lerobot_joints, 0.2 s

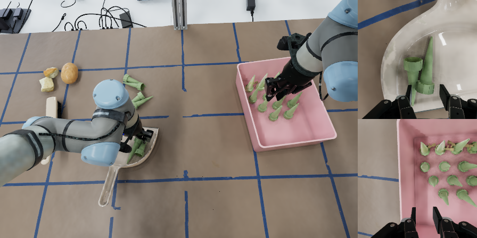R joints 80 -81 108 -115 -81 -16, 532 -288 162, 0 17 -98, 8 -98 -17, 32. L joints -100 -107 -122 -40 90 189, 455 161 34, 0 0 -100, 32 95 0, 50. Camera 177 -14 797, 42 3 -91, -2 -100 -5
{"right_j1.pos": 79.8, "right_j2.pos": -81.1, "right_j3.pos": 107.8, "right_j4.pos": -114.7, "right_j5.pos": -80.6, "right_j6.pos": -15.8, "right_grip.pos": 36, "left_j1.pos": -99.7, "left_j2.pos": -106.8, "left_j3.pos": -121.7, "left_j4.pos": -40.4, "left_j5.pos": 90.5, "left_j6.pos": 188.8, "left_grip.pos": 57}

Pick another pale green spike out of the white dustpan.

{"right_j1.pos": 80.7, "right_j2.pos": -81.2, "right_j3.pos": 105.7, "right_j4.pos": -108.4, "right_j5.pos": -59.1, "right_j6.pos": -14.0, "right_grip.pos": 36, "left_j1.pos": -97.4, "left_j2.pos": -106.4, "left_j3.pos": -121.7, "left_j4.pos": -40.6, "left_j5.pos": 90.4, "left_j6.pos": 191.1, "left_grip.pos": 57}
